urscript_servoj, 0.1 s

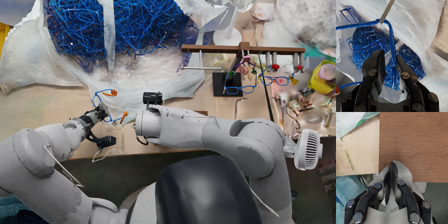R joints -133 109 141 -90 120 50 10, 350 104 121, 26 1 -96, -1 -100 -1, 0. L joints -63 -66 113 -131 104 32 -19, 408 307 149, 69 -32 -65, -13 83 -55, 16. Camera 45 54 1144, 34 0 -94, 2 -100 0
servoj([-2.3240, 1.8987, 2.4624, -1.5787, 2.0970, 0.8742, 0.1752]) # right
rq_move(255) # right
servoj([-1.0954, -1.1562, 1.9804, -2.2830, 1.8199, 0.5672, -0.3393]) # left
rq_move(222) # left

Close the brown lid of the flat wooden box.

servoj([-2.3310, 1.9237, 2.4612, -1.6387, 2.1734, 0.8419, 0.0881]) # right
rq_move(255) # left
